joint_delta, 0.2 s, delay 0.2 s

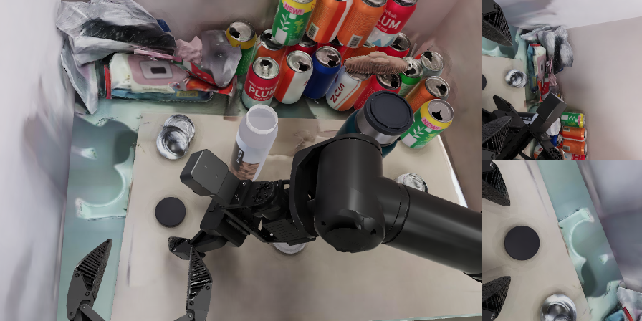R joints -42 -6 71 -90 -49 58 -14, 364 202 31, 26 53 -80, 89 -45 -1, 92. L joints 72 6 9 -148 8 -3 -5, 273 236 226, 96 -13 -26, -14 -99 -2, 92. Camera 154 203 706, 42 -15 -89, -7 -99 14

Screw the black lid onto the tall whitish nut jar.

R472505532522470472493500
